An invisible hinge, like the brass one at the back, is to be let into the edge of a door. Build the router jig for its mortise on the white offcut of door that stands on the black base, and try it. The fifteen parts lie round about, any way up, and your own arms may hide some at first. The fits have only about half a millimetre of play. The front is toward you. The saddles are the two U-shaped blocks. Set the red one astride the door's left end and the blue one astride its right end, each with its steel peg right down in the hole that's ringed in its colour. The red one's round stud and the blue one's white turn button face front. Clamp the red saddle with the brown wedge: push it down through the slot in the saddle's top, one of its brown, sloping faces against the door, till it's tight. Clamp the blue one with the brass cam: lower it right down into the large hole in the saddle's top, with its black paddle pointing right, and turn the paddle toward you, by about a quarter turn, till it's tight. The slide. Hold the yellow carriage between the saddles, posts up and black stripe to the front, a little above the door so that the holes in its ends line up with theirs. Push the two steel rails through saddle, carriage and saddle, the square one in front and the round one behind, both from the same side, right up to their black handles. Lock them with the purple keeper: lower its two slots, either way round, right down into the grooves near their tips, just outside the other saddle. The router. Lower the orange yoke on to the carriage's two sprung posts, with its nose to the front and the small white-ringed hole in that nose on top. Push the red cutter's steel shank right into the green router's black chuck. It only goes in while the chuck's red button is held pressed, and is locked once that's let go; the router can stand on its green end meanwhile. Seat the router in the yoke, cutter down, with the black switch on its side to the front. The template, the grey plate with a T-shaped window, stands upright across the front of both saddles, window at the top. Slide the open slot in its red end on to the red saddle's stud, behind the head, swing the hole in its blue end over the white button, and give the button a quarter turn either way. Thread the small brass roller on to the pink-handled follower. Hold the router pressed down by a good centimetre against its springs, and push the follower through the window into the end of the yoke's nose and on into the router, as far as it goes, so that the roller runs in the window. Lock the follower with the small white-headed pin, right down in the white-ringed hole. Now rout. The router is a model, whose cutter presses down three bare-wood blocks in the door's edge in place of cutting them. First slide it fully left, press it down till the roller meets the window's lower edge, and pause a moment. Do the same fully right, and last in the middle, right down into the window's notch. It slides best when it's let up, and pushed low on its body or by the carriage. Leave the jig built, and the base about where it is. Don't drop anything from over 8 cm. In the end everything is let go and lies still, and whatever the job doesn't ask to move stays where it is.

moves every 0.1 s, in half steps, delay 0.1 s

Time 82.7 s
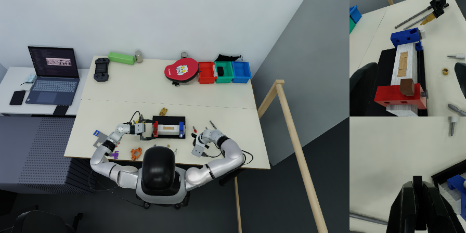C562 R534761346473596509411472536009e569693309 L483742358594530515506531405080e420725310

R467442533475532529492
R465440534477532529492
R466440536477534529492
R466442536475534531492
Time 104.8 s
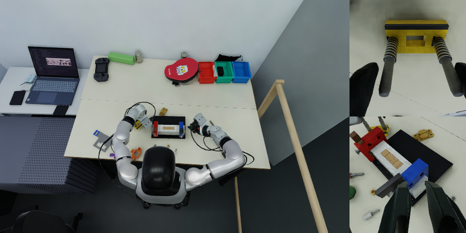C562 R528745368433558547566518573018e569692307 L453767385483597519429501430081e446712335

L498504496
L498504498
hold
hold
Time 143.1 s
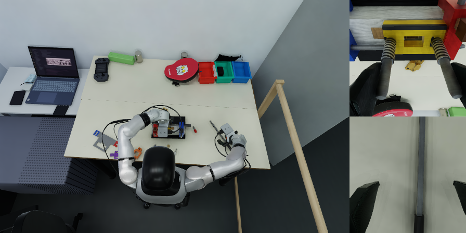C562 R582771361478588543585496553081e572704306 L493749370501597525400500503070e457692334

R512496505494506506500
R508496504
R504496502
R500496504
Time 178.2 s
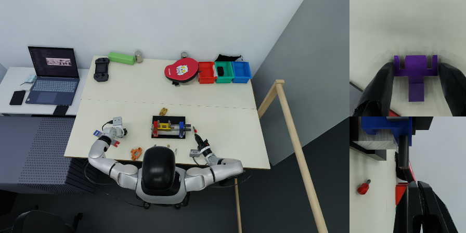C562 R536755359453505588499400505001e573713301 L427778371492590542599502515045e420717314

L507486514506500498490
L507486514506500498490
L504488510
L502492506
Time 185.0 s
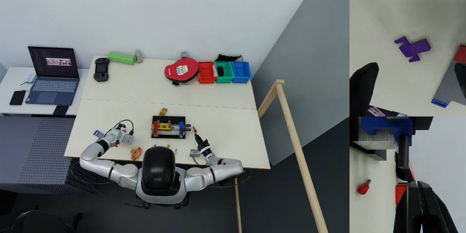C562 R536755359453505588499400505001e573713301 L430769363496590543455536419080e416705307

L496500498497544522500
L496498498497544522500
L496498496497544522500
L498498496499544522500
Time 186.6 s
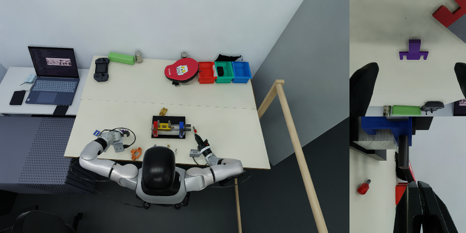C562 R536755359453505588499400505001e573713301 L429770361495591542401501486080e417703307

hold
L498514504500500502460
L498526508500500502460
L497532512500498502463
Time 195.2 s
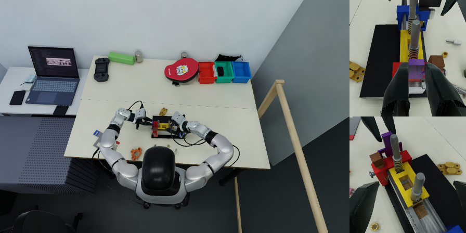C562 R500745372426554539547500588081e564707320 L478746371588548499498502400015e431716326

L498508498
L498508498
L498506496
L498506498
L498504498
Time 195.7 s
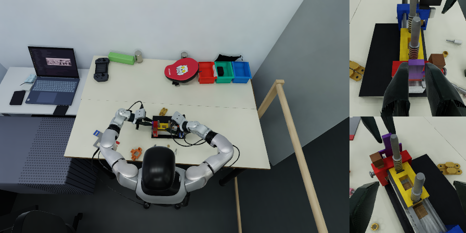C562 R500745372426554539547500588081e564707320 L478747371588548500499502400015e431716326

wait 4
L500504500
L500506500
L500506500
L500506500
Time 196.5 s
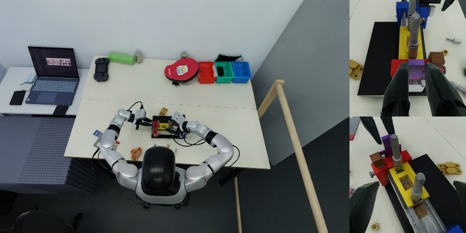C562 R500745372426554539547500588081e564707320 L478748371587549500499501400015e431716326

L502504500
L502504500
L502504500
L502506502
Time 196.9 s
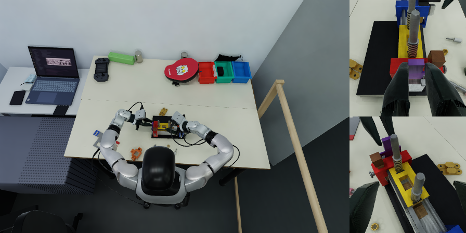C562 R500745372426554539547500588081e564707320 L478749370587549499499501400015e431717326

L502510502
L500514500
L502516500
L502516500
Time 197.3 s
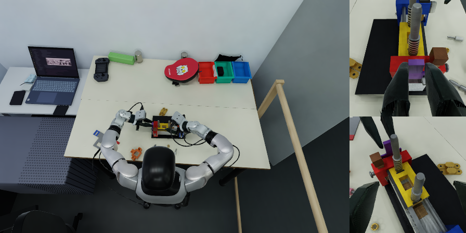C562 R500745372426554539547500588081e564707320 L478750371587548500499501400015e432718327

L500514498
L498512496500502502490
L500508498
L500508498
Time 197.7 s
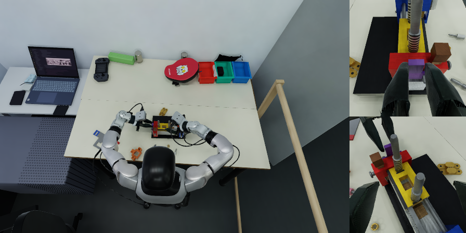C562 R500745372426554539547500588081e564707320 L478752371588548500499502400015e432719327

L500506498
L500500500500500500490
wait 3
L498502500500500500514
L498502500500500500509
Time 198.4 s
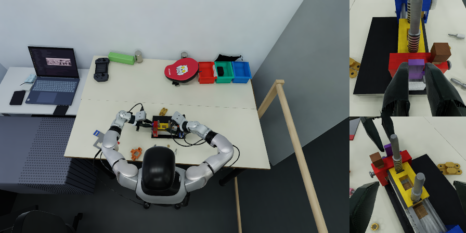C562 R500745372426554539547500588081e564707320 L478752371588548499498502400015e432719327

L500500500500500500506
hold
hold
hold
L486482501500500500540
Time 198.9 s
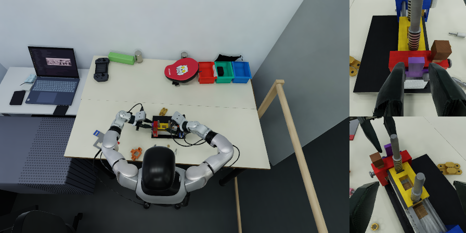C562 R500745372426554539547500588081e564707320 L477753371587549500498502400024e432719327

L472466501500500500540
L462468502504488498540
L460478502506476494526
L463500486510466492513
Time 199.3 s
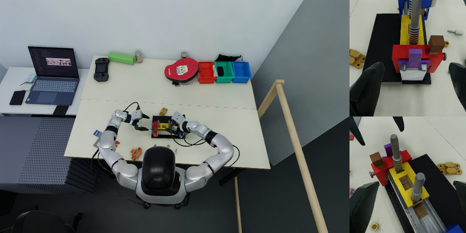C562 R500745372426554539547500588081e564707320 L471749371586550504503503400073e429717324

L471514471512462489500
L478522453514464489500
L488518446515468487500
L496510456513476487500
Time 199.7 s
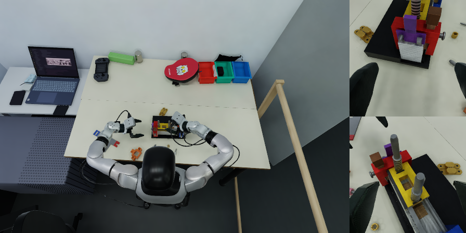C562 R500745372426554539547500588081e564707320 L463755365583548528527508404080e418715311

L494510454511478487500
L488518446510476490500
L481522439508474492500
L487520435510476490500
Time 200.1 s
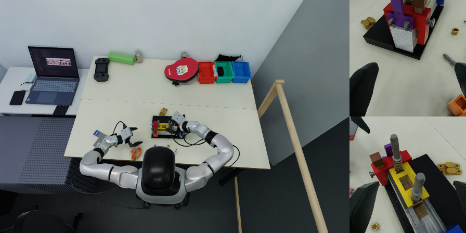C562 R500745372426554539547500588081e564707320 L460758357580542542542511410080e414712302

L485520431510474490500
L483520431508474490500
L483518429505474488500
L481518425503472488500
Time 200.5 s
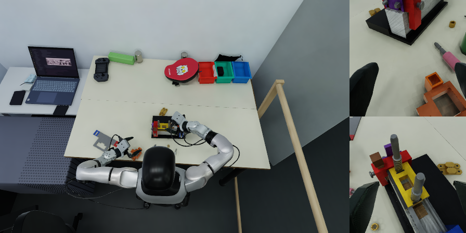C562 R500745372426554539547500588081e564707320 L455763345572535559559512420080e413711295

L481514433503476488500
L483512437501476488500
L483512441499476488500
L483512441498480490500
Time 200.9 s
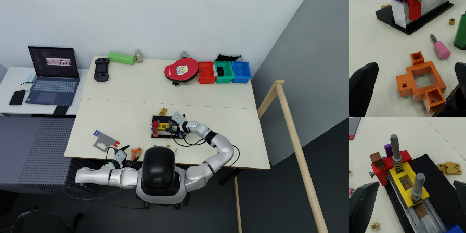C562 R500745372426554539547500588081e564707320 L452765335563529572573510432080e413713291

L488508452498486492500
L490506460496488494500
L492506464496488494500
L492506466494488494500
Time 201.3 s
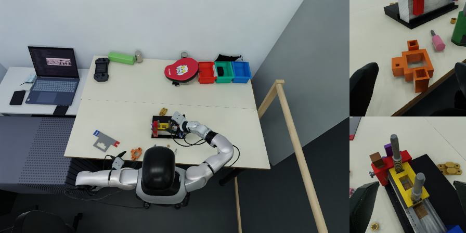C562 R500745372426554539547500588081e564707320 L449766329556526579580507440080e413716288

L495506468494490494500
L495504470494492496500
L495506470496494496500
L495506470496494496500
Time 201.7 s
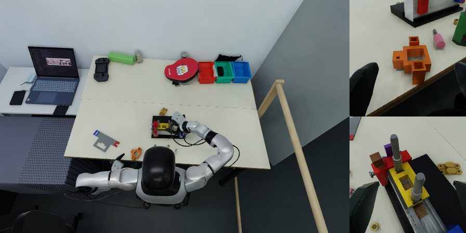C562 R500745372426554539547500588081e564707320 L447766326551524582584505446080e413717286

L497506474494494496500
L501504478494498496500
L503504482494500498500
L503506482494500498500
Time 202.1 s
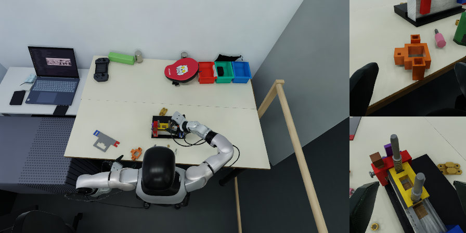C562 R500745372426554539547500588081e564707320 L446766325549523584586505449080e413718285

L503508482492500498500
L503508482492500498500
L503506486494502498500
L500504490
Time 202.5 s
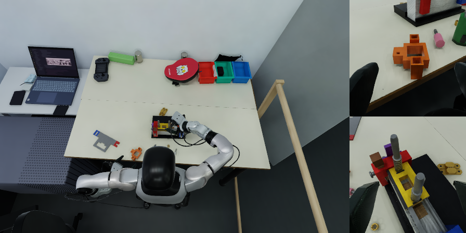C562 R500745372426554539547500588081e564707320 L447766324549523584586503449080e413718284

L500502494
hold
hold
hold
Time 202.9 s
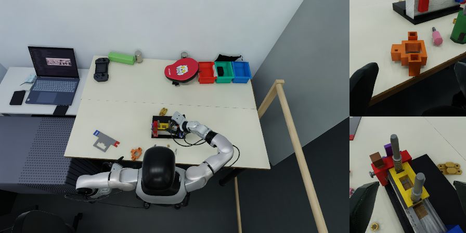C562 R500745372426554539547500588081e564707320 L447767323549524584586503449080e413718284

hold
L507510512500500500460
L513518519500500500460
L513524523498498502463
L509522520498498502482
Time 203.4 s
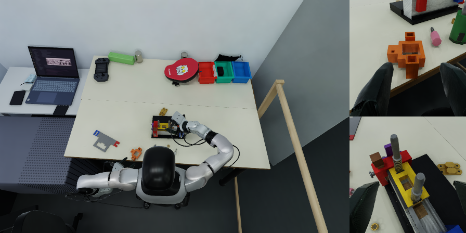C562 R500745372426554539547500588081e564707320 L449768324550524583585502448043e413719285

L507518518498498500493
L505514512
L503512512
L505512512
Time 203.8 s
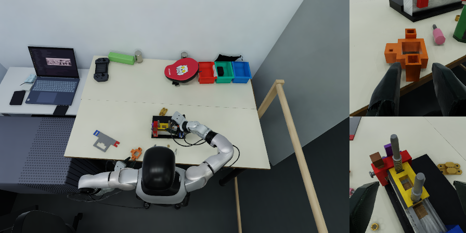C562 R500745372426554539547500588081e564707320 L450771327550525583585502448031e414721285

L507512514
L505512514
L503510512
L500506508
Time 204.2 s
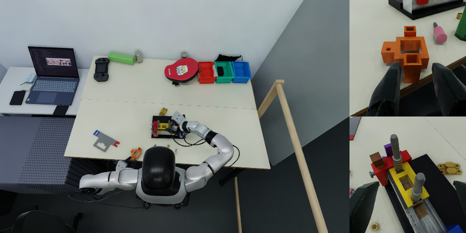C562 R500745372426554539547500588081e564707320 L451773328550525583585501448031e414723286

L500502504
L500500504
L500500504
hold
L500500504
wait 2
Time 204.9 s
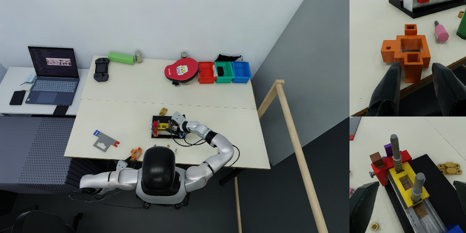C562 R500745372426554539547500588081e564707320 L451774328550526583585501448031e414724286

hold
L500498502500500500469
L500498502500500500469
L500498500500500500483
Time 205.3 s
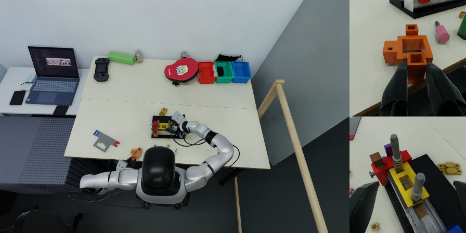C562 R500745372426554539547500588081e564707320 L451774329550526583586501448017e414724286

L498498500502500500484
L498500500502500500484
L500500500500502500484
hold
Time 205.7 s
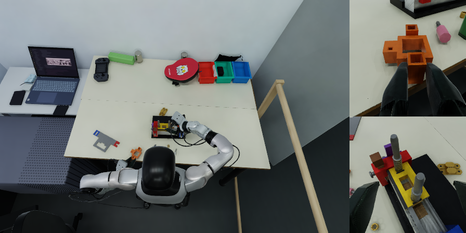C562 R500745372426554539547500588081e564707320 L451774329549525583586502448017e414724286

hold
hold
hold
R505482488502494500479 L500484500504502502490
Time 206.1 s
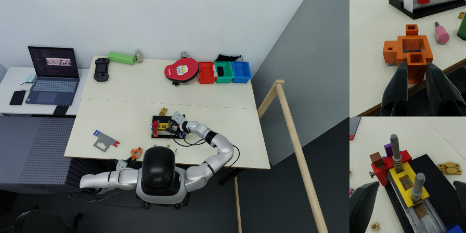C562 R500745372426554539547500588081e564707319 L451774329550525583585502448017e414723286

R511466475506486500479 L500466500506504506490
R518448463508480498488 L504462500516508509490
R520440455510476496500 L512466501523514511490
R520444459510478496500 L514476501525514511490
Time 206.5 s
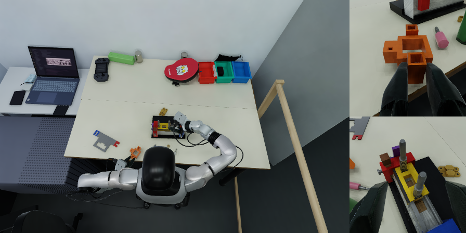C562 R502740369424553536542498591061e566704317 L450770329550525583585506447017e413720286

R522450457510478494500 L512478503525514513490
R526448455510478492500 L512480503525514515490
R532442453512478489500 L514478505525516515490
R521464467508484494500 L510484504517510511490
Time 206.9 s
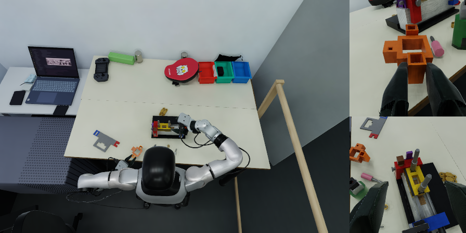C562 R506728361420553529528489596061e570698309 L453766329556516581579521442017e413720286

R523468467506486492500 L512482505518510509490
R528460463508486490500 L516478507521512511490
R538448458511486487500 L518476507525514515490
R536454456507486488500 L527470511529516517490
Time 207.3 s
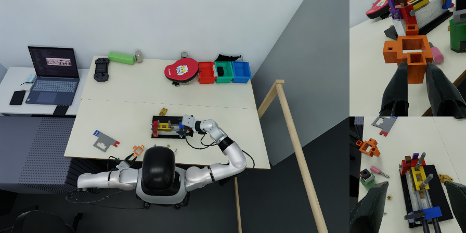C562 R511719355421556525518482597061e571694302 L455763330560511579573533440017e413719287

R534456456507488486500 L533464513535518518490
R523474473504494490500 L539460516537520520490
R514494489 L541458516539520522490
R506506500 L543456518539520522490
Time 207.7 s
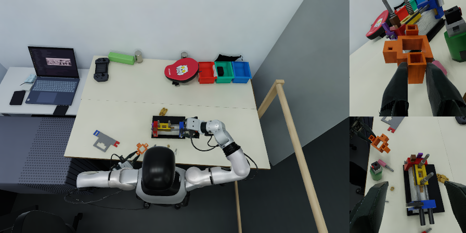C562 R515711348423559523509475596061e572692295 L460757331567505574562551440017e413717288

R506506502 L545456518539520520490
R506506502 L547456520539520520490
R506506502 L547458520539520520490
R504504502 L547456520539520522490
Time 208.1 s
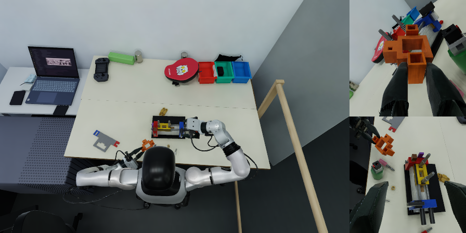C562 R516711348423560522509476597061e572692295 L468751334576499565547570447017e413714290

R504504502 L549456520539518522490
L551454522539518520490
L553454522539520520490
L553452524539520520490
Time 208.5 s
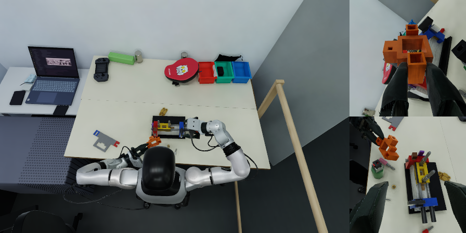C562 R516712348423560522510477597061e572692295 L476745337583497555531586459017e413714292

L553452522539520520490
L551452522539518518490
L551454522541518520490
L549454524541518520490
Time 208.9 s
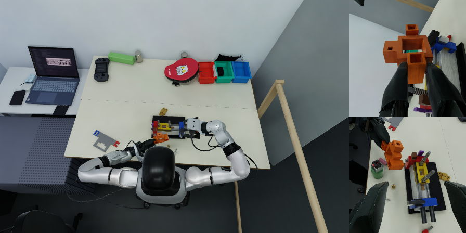C562 R516712348423560522510477597061e572692295 L484739340589497545517595472017e413715295

L549452524541518520490
L547452524539518518490
L543454524539516518490
L527468519527510513490
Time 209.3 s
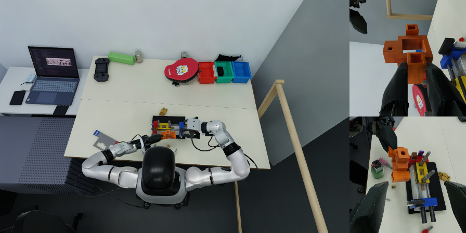C562 R516712348423560522510477597061e572692295 L494732344595501532501600496017e415718302

L523470515525508511490
L523468515525510511490
L527462517526510509490
L517472513520506507490e511510522
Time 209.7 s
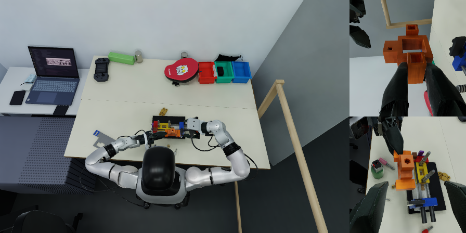C562 R516712348423560522510477597061e572692295 L499729346597505525492599509017e417719308

L513474511518504505490
L511472514518504503490
L513468513518506503490
L513470513516506503490
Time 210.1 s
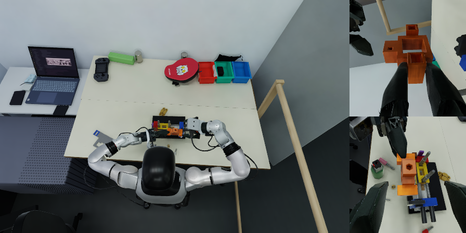C562 R516712348423560522510477597061e572692295 L501727347597509521488598516017e419720311

L513470511516504503490
L513472511516504501490
L508476510514504501490
L504478508510502500490
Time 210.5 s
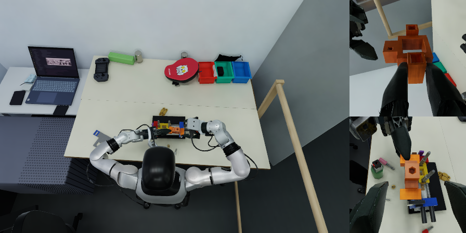C562 R516712348423560522510477597061e572692295 L503725348598511518485596523017e421720314

L502482506508500498490
L502480506506500496490
L502480506506500496490
L502480506506498496490
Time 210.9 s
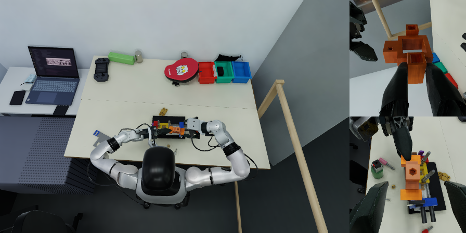C562 R516712348423560522510477597061e572692295 L503725348598512518484596524017e421720314

L502482504506498496490
L502484502
L500492502
L500496500
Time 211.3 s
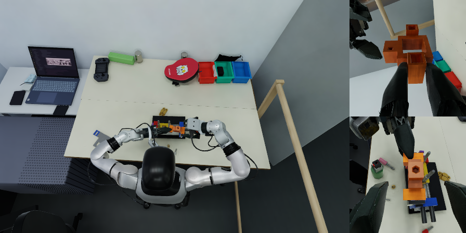C562 R516712348423560522510477597061e572692295 L504723349598510519485595526017e421720315

hold
hold
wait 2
R486508505500500502474
R476516509500500502474
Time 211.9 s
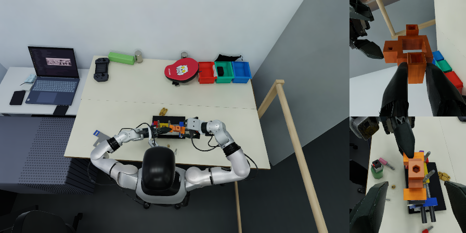C562 R516712348423560523510477597055e572692296 L504723348598510519486595527017e421720315

R470520509500498502486
R474518505
R478514505
R484510503
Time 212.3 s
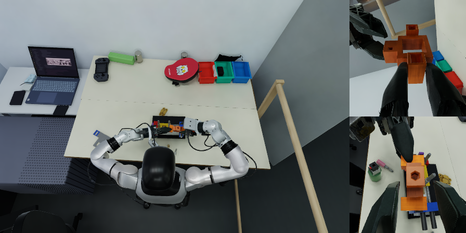C562 R512715350423559522510477597036e572692298 L504723348598509519486595527017e421720315

R486510503
R486510503
R484510503
R484510503
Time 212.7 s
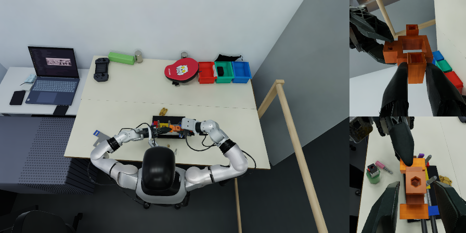C562 R510717351423559522510476597036e572693300 L504723348598510519486595527017e421720315

R488508501
R494506498
R496502498
R496502498
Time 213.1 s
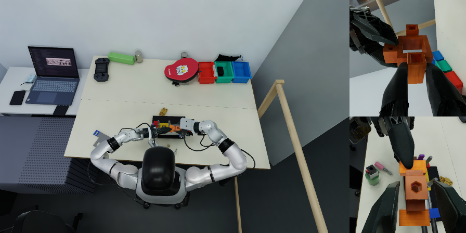C562 R509718351423559522510476597036e571693301 L504723348598510519486595527017e421720315

hold
hold
hold
hold
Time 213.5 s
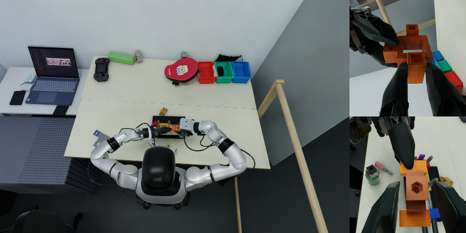C562 R509718351423559522510477597036e571693302 L504723348598510519486595527017e421720315

R500498500502498500465
R500498500502498502465
R500498500500500502480
R500498500500500502481
